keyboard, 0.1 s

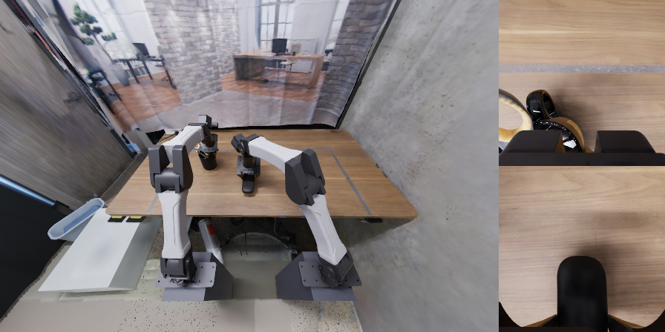R -12 575 455, 0 95 31, 100 1 -3, 60. L -209 540 601, 2 83 56, 100 -2 -1, 6. Camera 634, -1 73 69, 100 1 0

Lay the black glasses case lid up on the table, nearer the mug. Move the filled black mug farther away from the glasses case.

R> d1 f2 x41 L> x6
